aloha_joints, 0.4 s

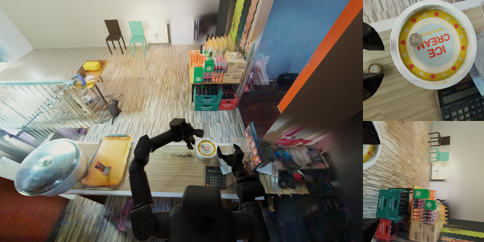R joints 2 -8 -11 -159 -21 77 0, 478 -222 219, 96 14 -25, 15 -99 1, 105. L joints -104 21 -104 -78 35 30 -69, 520 8 131, -10 -27 -96, -94 34 0, 35. Camera -42 60 1149, 62 3 -78, 1 -100 -3
[-1.813, 0.363, -1.819, -1.356, 0.618, 0.528, -1.210, 0.34, 0.029, -0.147, -0.192, -2.777, -0.365, 1.341, -0.001, 1.00]

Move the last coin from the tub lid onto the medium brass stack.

[-1.797, 0.111, -1.799, -1.116, 0.615, 0.557, -1.244, 0.35, 0.029, -0.147, -0.192, -2.777, -0.365, 1.341, -0.001, 1.00]
